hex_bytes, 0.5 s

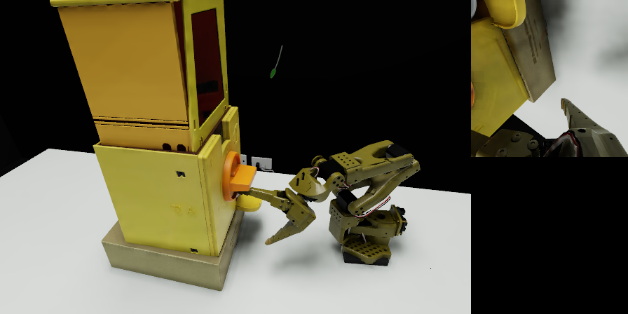R 32 375 367, -68 71 -18, 72 60 -35, 92. Camera 469, -3 51 86, 100 5 0

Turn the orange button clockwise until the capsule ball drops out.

7FD8008028457BE7E0338
